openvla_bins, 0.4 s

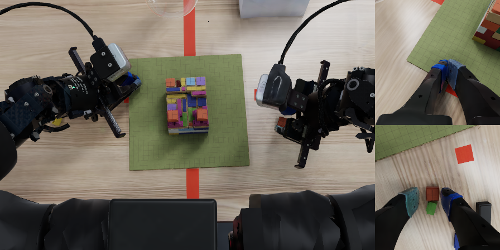R 151 -7 864, -37 15 92, 29 -92 26, 23. L -84 -70 897, 70 -21 69, 50 83 -26, 0. Camera 849, -1 -29 -96

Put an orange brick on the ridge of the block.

128 130 132 127 128 127 15 128 128 128 128 128 128 0
